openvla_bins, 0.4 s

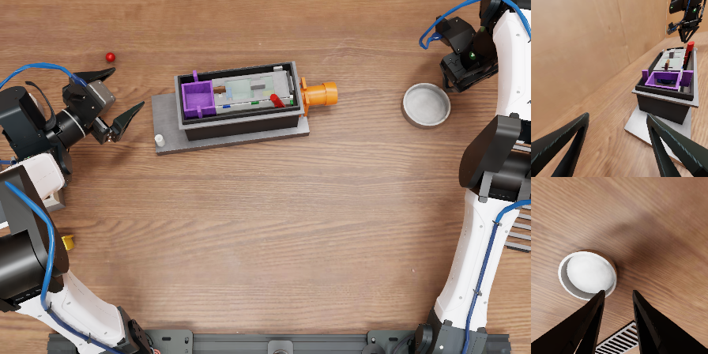R 373 -184 939, 0 29 96, 87 -46 14, 37. L -251 -155 854, 67 -61 42, 65 76 6, 74. Camera 895, 1 -31 -95

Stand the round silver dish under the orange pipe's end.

128 130 138 128 128 127 99 128 128 128 128 128 128 202
